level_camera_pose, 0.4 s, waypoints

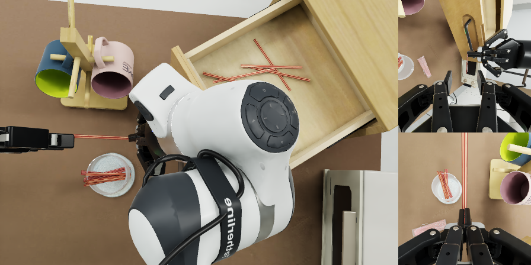R -46 681 56, -44 90 0, -1 0 100, 3. L -157 637 44, 86 51 1, 51 -86 0, 44. Camera 1010, 9 99 10, 100 -9 0
R489670264456590500499500600003 L461659261586551501551414500044

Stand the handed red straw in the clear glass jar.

R489671263456590500499500600000 L462660263586550500550414501044
